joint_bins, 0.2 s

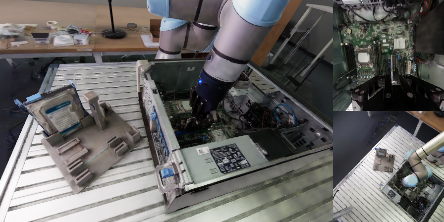R joints 67 -84 122 -127 -94 69, 458 -69 93, -3 -6 -100, 100 -3 -3, 16. Camera 688 -268 414, -64 28 -72, 29 95 12

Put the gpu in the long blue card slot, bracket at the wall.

127 128 130 125 129 127 1
